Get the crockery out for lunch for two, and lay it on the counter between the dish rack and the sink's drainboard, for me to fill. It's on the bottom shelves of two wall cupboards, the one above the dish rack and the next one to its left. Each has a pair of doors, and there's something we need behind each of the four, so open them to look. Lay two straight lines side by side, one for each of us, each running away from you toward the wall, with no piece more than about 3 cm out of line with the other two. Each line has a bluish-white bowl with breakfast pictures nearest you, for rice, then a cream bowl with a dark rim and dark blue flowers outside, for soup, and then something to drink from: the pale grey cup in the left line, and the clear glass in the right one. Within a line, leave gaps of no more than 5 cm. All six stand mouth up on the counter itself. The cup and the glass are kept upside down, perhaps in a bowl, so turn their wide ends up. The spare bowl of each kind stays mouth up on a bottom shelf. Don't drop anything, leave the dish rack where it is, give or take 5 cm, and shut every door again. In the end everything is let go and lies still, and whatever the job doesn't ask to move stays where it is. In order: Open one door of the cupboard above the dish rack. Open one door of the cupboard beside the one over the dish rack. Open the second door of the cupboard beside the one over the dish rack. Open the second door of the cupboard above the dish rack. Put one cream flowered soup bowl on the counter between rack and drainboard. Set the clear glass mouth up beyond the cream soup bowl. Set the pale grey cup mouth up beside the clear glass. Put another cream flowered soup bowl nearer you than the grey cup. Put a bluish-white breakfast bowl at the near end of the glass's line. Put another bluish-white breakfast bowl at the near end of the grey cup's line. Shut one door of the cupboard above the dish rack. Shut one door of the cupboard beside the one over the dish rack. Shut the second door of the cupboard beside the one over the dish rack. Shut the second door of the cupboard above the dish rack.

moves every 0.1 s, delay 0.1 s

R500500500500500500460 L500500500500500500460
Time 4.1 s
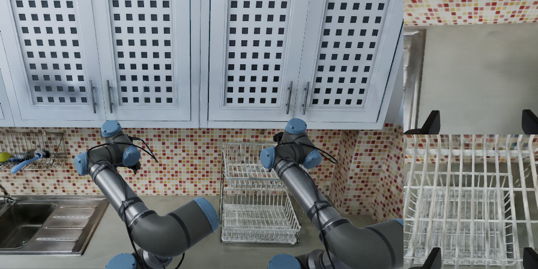C522 R593663538500588547600499500087 L413665535501588547600500499088

R500500500500500500460 L500500500500500500460
R500500500500500500460 L500500500500500500460
R500500500500500500460 L500500500500500500460
R500500500500500500472 L500500500500500500471
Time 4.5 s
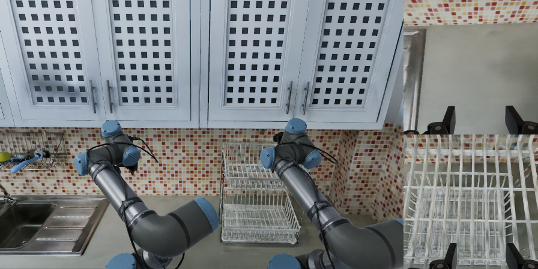C522 R593663538500588547600499500051 L413665535501588547600500499052

R500500500500500500482 L500500500500500500482
hold
hold
hold
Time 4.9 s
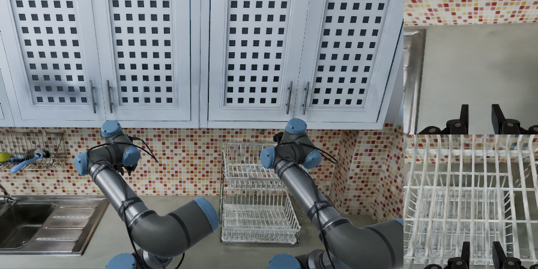C522 R593663538500588547600499500028 L413665535501588547600500499028

L500500501
L500499505502499498500
L499497511506499496500
L497495517509498493500
L495492520512498492500
L494488524514497490500
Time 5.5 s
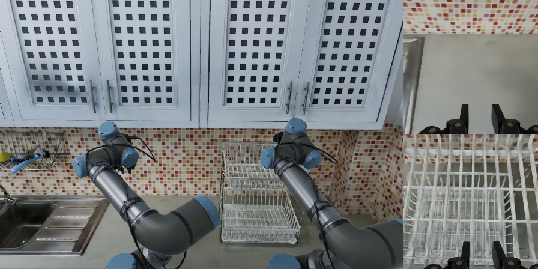C522 R593663538500588547600499500028 L412664540504584554600495500028

L491484526517497490500
L488480528519496489500
L484475527521496489500
L482470525522496489500
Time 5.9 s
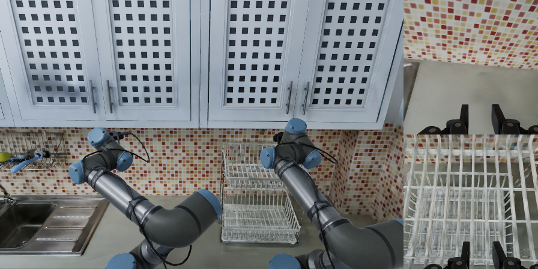C522 R593663538500588547600499500028 L408658549511569571598482502028

L479465521524497491500
L476461516525497492500
L474458510526498493500
L473455504526498494500
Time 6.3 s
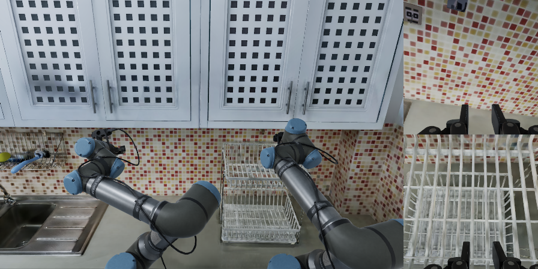C522 R593663538500588547600499500028 L400645556514543589596472498028

L474455498526499495500
L475455491526499497500
L477457485525499498500
L479459481523499500500
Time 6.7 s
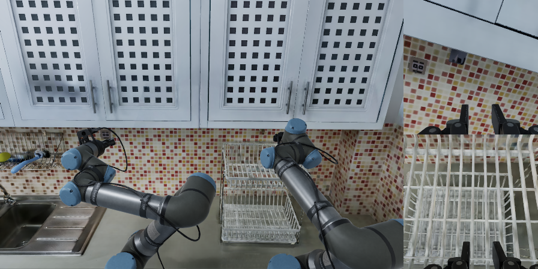C522 R593663538500588547600499500028 L391629554514511598595470490028

L483462478521500500500
L486466476520500501500
L490472476517501501500
L492476478515500502500
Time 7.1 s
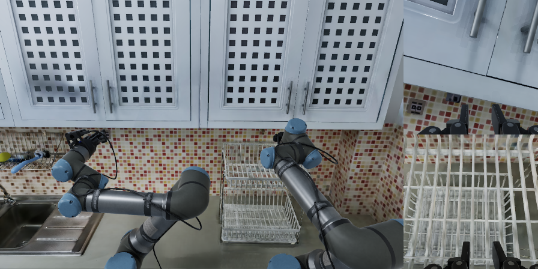C522 R593663538500588547600499500028 L385615546514484598595475483028

L495482481511500502500
L496487485509500502500
L498492490505500501500
L499496495
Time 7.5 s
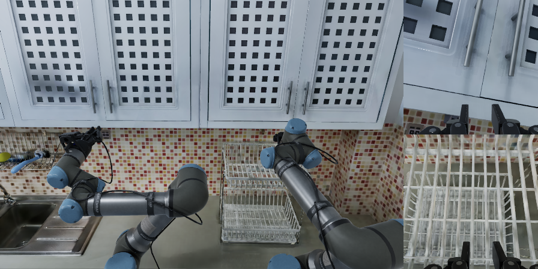C522 R593663538500588547600499500028 L383609539515471595596480479028

hold
hold
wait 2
L508481503503507503500
L526443509510522509500
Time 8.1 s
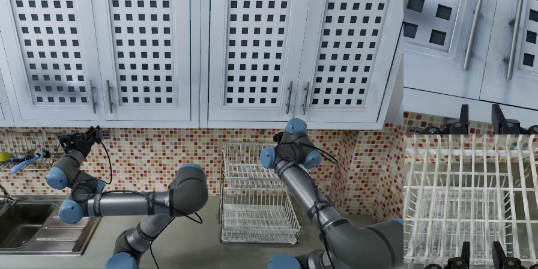C522 R593663538500588547600499500028 L383608539515470594596481478028

L539415513516535513500
L535426511515533511500
L517464506508518505500
L505491502502505501500
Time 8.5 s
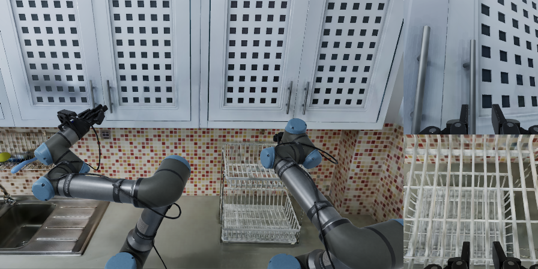C522 R593663538500588547600499500028 L394584543551461577583499445028

hold
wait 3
R500500499
R501499498499498502500
R503498495497496504500
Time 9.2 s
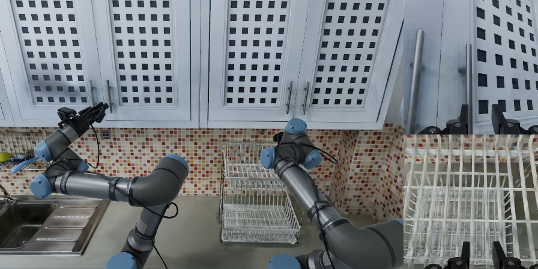C522 R593663538500588547600500501028 L395583543552460575582500443028

R505496493496493506500
R506493492496491508500
R507489492498490510500
R508484492500489512500
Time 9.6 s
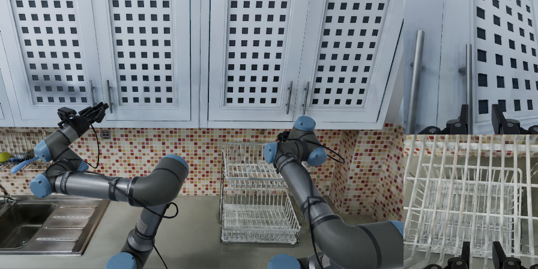C522 R594661535489590543599508509028 L395583543552460576582500443028

R509479493504489513500
R512473495507489514500
R515467497511490514500
R519461499514490514500
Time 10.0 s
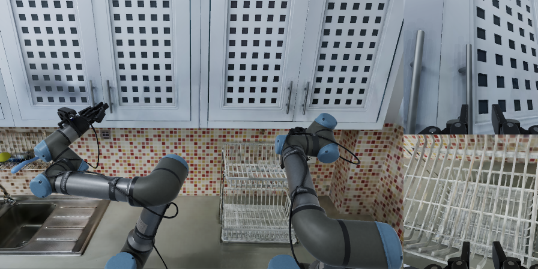C522 R598653533468584544594524524028 L395583543552461576582500443028

R522457500517492512500
R525456500518494510500
R526457498519496508500
R527460497519497506500
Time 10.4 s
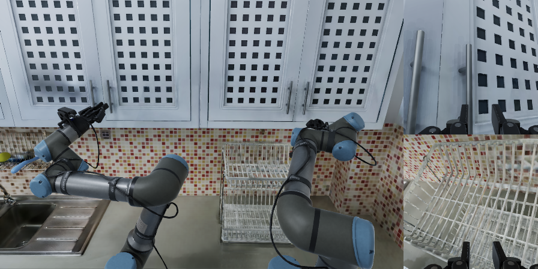C522 R606638533451568555587532538028 L395583543552461576582500443028

R524464497517498504500
R520472497513499502500
R512482498508500501500
R506493499504500500500
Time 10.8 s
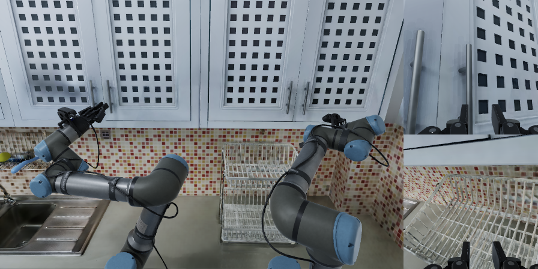C522 R614626532446553566584528546028 L395583543552461576582500443028

R502498500
hold
hold
hold
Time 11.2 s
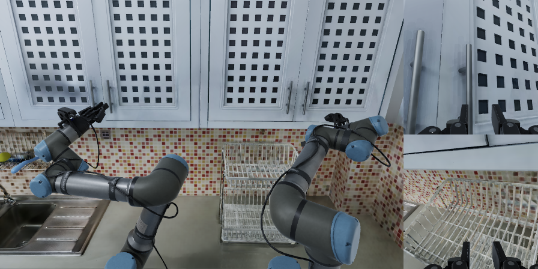C522 R615625532446551567584527547028 L395583543552461576582500443028

hold
R498499500
R493497500501497502500
R486495499503494503500
R480492498505490504500
R474488498508488505500
R470484498510487506500
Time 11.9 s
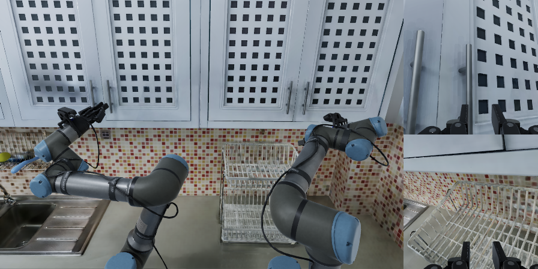C522 R610623531439546564579529555028 L395583543552461576582500443028

R468480498513486508500
R468476497514486509500
R470471498517487510500
R473466499518490511500
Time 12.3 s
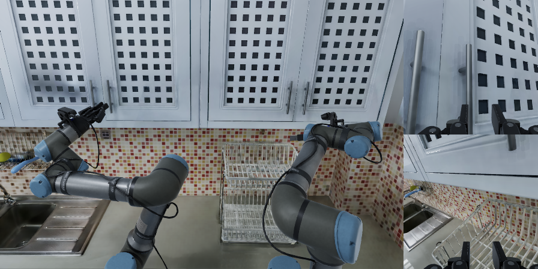C522 R599615530424529558564526572028 L395583543552461576582500443028

R477464501520493512500
R483463503520495513500
R489463506521499513500
R496463508520502512500
